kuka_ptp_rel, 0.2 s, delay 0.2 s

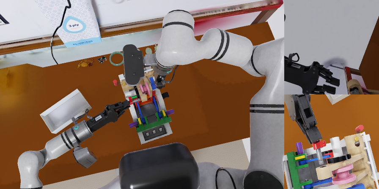R joints 89 72 -119 -82 -85 -105 166, 335 -91 295, 10 3 -99, 99 -11 9, 24. L joints 9 -101 101 105 63 58 -18, 276 27 265, 35 -94 -7, -25 -2 -97, 14. Camera 118 7 975, 25 -6 -97, -22 -97 0

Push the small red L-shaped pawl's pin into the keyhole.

R: GRIP(23.6)
L: PTP_REL {A1 -0.15, A2 -0.30, A3 0.45, A4 0.29, A5 0.56, A6 -0.55, A7 -0.34}
L: GRIP(0.0)
